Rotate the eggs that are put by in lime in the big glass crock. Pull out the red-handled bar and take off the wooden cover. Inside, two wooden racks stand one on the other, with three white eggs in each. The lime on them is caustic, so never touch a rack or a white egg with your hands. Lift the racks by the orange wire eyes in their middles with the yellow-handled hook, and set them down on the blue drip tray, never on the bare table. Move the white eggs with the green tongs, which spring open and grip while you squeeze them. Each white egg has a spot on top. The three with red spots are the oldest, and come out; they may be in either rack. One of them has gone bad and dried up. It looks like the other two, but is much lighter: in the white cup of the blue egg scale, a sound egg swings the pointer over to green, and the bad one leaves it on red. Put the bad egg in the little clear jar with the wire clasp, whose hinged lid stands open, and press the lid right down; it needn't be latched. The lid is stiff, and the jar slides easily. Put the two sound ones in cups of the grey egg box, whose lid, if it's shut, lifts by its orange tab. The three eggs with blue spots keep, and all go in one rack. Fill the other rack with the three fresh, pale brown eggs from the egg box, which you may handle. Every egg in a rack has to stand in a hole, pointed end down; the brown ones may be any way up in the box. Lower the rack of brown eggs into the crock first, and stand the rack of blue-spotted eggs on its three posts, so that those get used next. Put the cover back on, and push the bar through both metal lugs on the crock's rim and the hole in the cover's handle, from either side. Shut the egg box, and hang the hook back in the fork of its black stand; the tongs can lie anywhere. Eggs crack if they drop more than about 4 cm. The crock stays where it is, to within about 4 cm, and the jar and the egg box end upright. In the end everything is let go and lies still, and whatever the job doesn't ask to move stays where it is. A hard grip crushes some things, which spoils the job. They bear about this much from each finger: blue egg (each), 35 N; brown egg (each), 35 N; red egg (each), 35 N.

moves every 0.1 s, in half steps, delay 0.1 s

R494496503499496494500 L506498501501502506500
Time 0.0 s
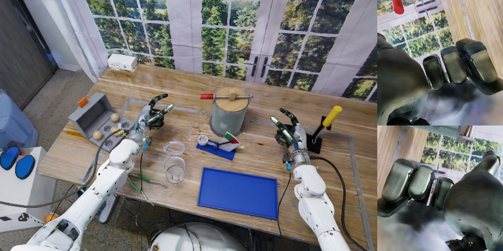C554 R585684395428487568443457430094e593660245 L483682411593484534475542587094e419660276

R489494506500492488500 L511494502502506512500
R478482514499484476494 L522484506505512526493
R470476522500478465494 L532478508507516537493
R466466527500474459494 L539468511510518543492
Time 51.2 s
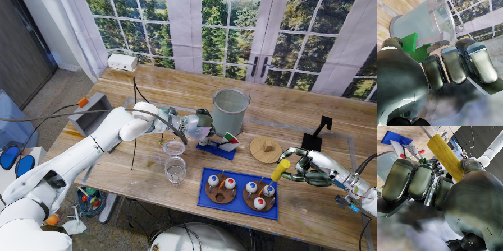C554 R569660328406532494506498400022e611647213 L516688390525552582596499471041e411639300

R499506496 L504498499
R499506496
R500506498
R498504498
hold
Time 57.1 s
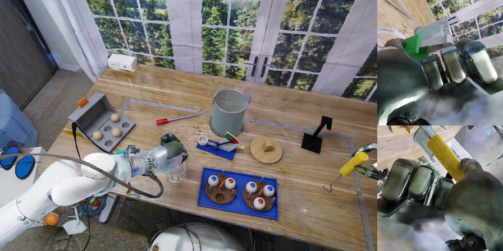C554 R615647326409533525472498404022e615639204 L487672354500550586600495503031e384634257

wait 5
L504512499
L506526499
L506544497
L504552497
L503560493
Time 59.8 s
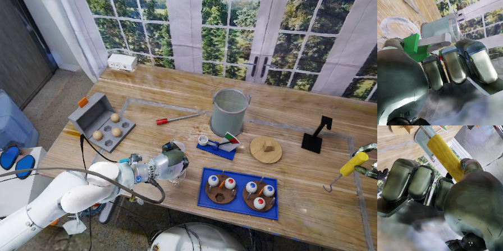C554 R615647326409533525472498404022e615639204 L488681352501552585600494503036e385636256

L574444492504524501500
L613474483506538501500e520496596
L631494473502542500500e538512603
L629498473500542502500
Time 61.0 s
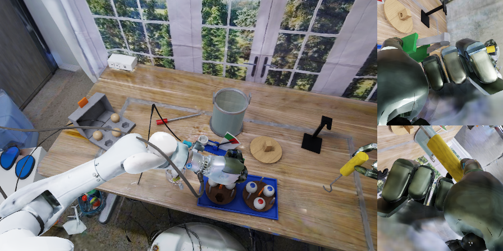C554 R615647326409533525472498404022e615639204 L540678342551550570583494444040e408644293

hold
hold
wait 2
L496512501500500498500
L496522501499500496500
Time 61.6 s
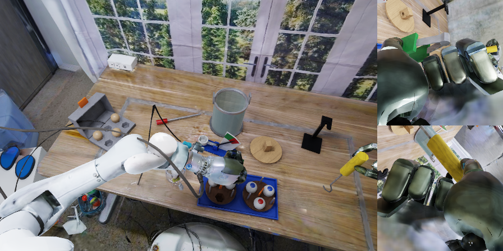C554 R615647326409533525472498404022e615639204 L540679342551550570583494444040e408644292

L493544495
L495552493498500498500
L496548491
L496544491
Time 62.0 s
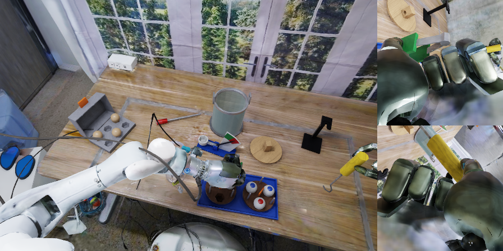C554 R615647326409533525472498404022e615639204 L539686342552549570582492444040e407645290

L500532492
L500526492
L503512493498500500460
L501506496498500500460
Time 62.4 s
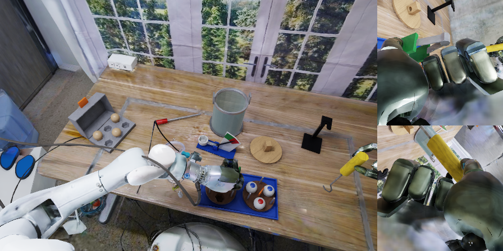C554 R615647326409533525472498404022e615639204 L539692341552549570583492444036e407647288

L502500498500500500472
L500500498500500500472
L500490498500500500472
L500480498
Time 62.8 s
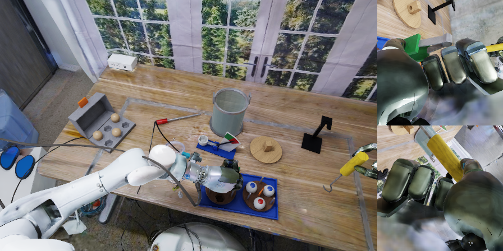C554 R615647326409533525472498404022e615639204 L539692341552550570583492444031e407647288

L502472498
L500468502
L499478504
L499490506
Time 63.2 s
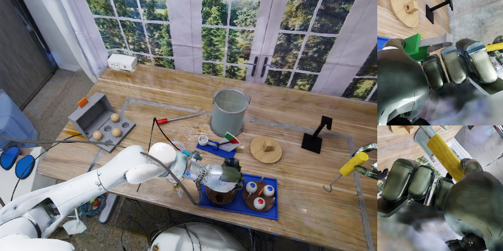C554 R615647326409533525472498404022e615639204 L539688340552550569582492444031e407646289

L498496502
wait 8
L500484502
L500468502
L494434522502496500490
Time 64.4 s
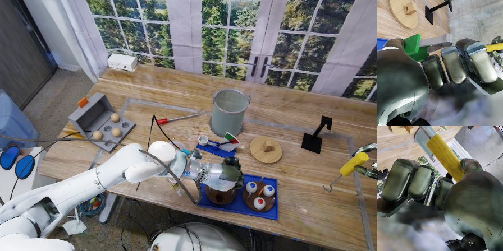C554 R615647326409533525472498404022e615639204 L539685340552550569583492444031e407645290

L484412542502492500490
L471398573504486499490
L462396591504482499490
L458396598504480499490
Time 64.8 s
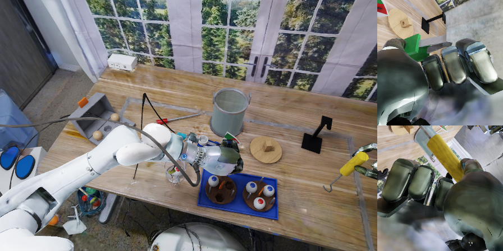C554 R615647326409533525472498404022e615639204 L536672346548551571585492448031e407642294

L458396600504478499490
L456402598504478497490
L453408596504480497490e497454535
L436428594502480500490e484452523
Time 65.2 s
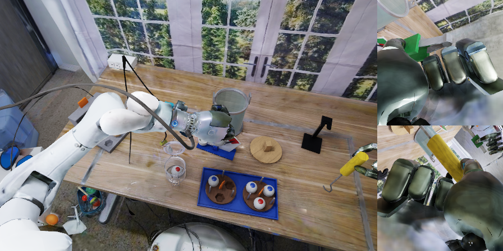C554 R615647326409533525472498404022e615639204 L526651366537551578592492462031e407634301

L422442592502478502490
L407468587502478500490
L397482581502480500490
L387498579498478500490
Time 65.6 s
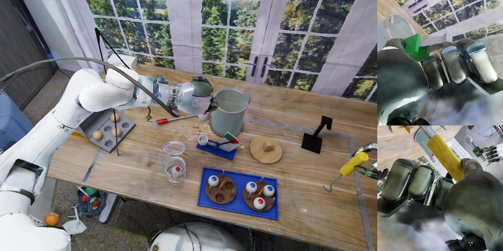C554 R615647326409533525472498404022e615639204 L510641383525549583597492475031e402627302

L386502577498478500490
L384504577500478500490e463468477
L384504577500480500490e468466480
L385516569498480500490
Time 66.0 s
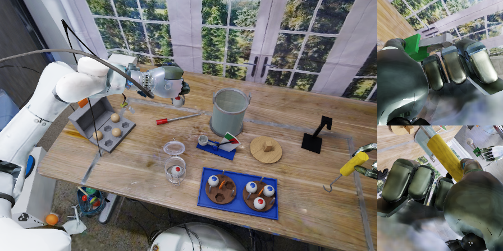C554 R615647326409533525472498404022e615639204 L488640399513549586599492489031e395621298

L390526562498478500490
L391546547498478500490
L394562532498480498490
L397586518498480500490
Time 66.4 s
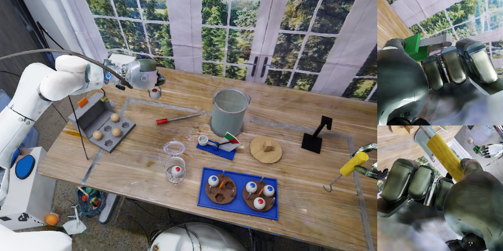C554 R615647326409533525472498404022e615639204 L469643409502549587600492502031e391618294

L400600507498480500490
L402612498496480501490
L400614497496480501490
L404610498496480501490
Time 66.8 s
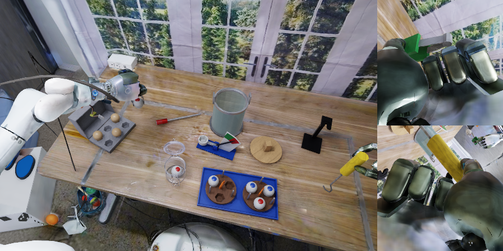C554 R615647326409533525472498404022e615639204 L447662413489548587598491517031e387621284

L406604498496480501490
L432576497496486501490
L456552496498492500490e507530484
L482524499e506524491
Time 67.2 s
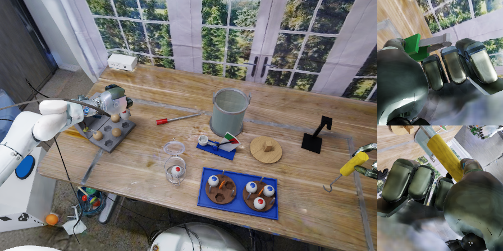C554 R615647326409533525472498404022e615639204 L432678413480550584596492528031e386624279

L493512497
hold
hold
L500504498
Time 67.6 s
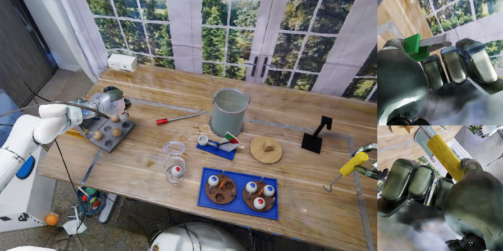C554 R615647326409533525472498404022e615639204 L430680413478549584595492529031e386627278

L500504498
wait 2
L500514500496498503490
L502524500495498507490
L502534502495500507490
L504542501
L502542500
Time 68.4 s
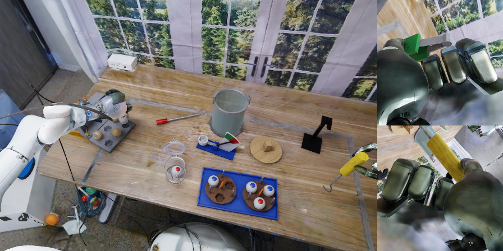C554 R615647326409533525472498404022e615639204 L430685413476551583595496530031e387628279

L502536500
L500524502
L500516502
L500510500500500502515
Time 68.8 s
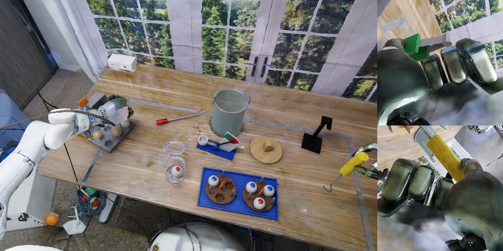C554 R615647326409533525472498404022e615639204 L430692412476551583595497530031e389631279

L500506500500500502515
L500504500498500500512
hold
hold
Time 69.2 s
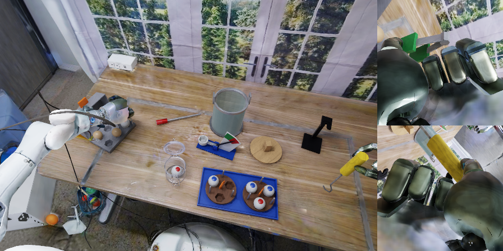C554 R615647326409533525472498404022e615639204 L430692412476551583595497530041e389631279

hold
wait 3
L498488500
L496474501
L496438501505500503500
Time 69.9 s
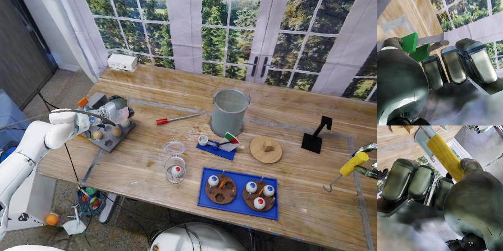C554 R615647326409533525472498404022e615639204 L430692412476552582595497530041e389630279

L496410499507498503500
L500414478522492510500
L500432459538484519500
L514476412536486520500
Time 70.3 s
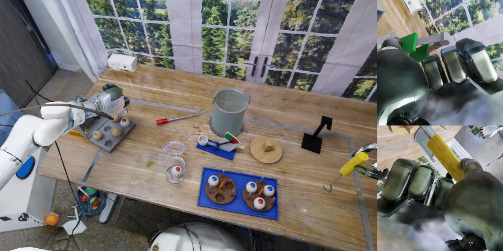C554 R615647326409533525472498404022e615639204 L428676413471543585594497534041e385625276

L516498383534488518500e481522381
L514538383527490513500e497542391
L512572392522488508500
L508574425513492506500
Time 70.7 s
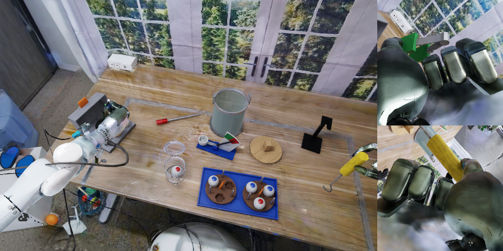C554 R615647326409533525472498404022e615639204 L429673394456511589589499545041e381629254

L513566451504498501500
L503528481
L499512494
hold
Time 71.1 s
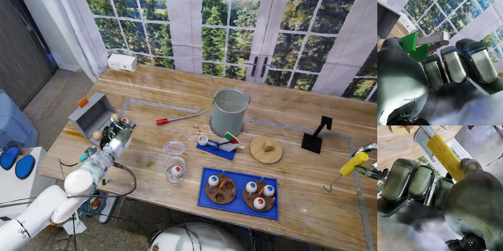C554 R615647326409533525472498404022e615639204 L431683385454506588589498547041e383634248

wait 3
L495508505502502498500
L491518508505504495500
L488536510503504495500
L488548514502502498500
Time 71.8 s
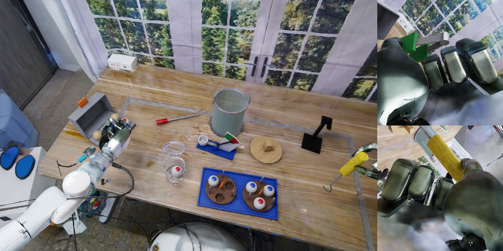C554 R615647326409533525472498404022e615639204 L430685386456505589589495545041e384636248

L493542516
L499536515
L500524510
L500520508
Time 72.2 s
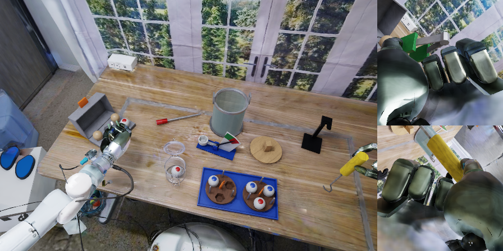C554 R615647326409533525472498404022e615639204 L428693389456504590589494544041e388641249

L501510504500500500460
L502504502500500500460
L504500499500502500472
L502498500500500500472
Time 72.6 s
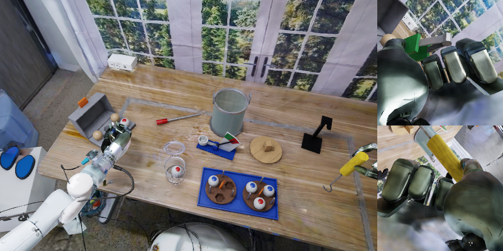C554 R615647326409533525472498404022e615639204 L428694390456504590590494544031e389642250

L503490495500500498472
L506482491
L508476488
L508476488
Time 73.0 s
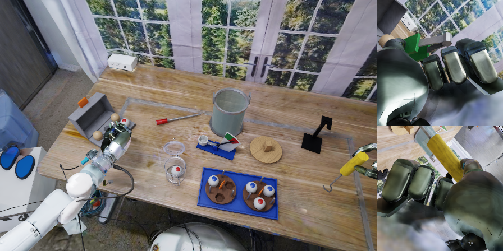C554 R615647326409533525472498404022e615639204 L429692389456505590589494544031e388641249

L507486493
L503496495
hold
hold
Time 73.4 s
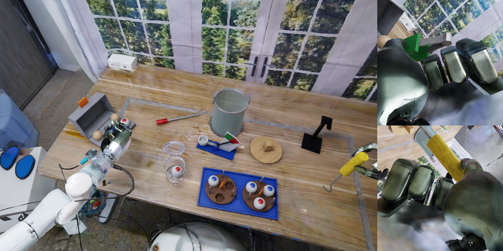C554 R615647326409533525472498404022e615639204 L429690388456505590589494544031e387640249

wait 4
L500482500
L500464500
L503448485500504500490
L506444466498506500490
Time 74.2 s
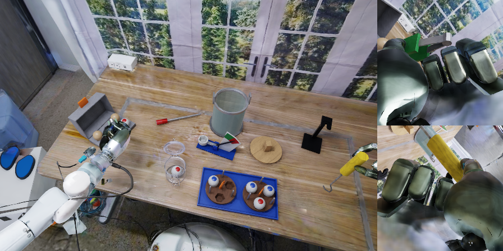C554 R615647326409533525472498404022e615639204 L429687388456505590589494544031e385637248

L507456440494508501490
L506468424492508501490
L506478415492510500490
L504478416492510500490
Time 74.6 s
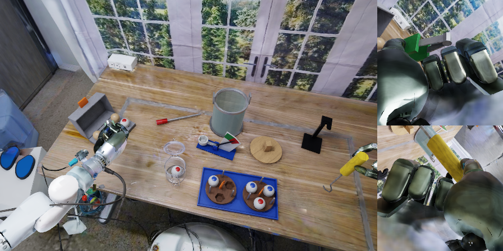C554 R615647326409533525472498404022e615639204 L431676376462508592592495539031e380625239

L500478416492508500490
L500474416492508500490
L503476418492508500490
L503476420494508499490
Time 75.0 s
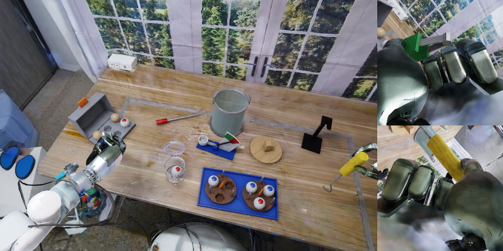C554 R615647326409533525472498404022e615639204 L433671359468514594594496533031e379616224

L510478423494510499490
L516480426492510500490
L525484430492508500490
L532486433492508500490
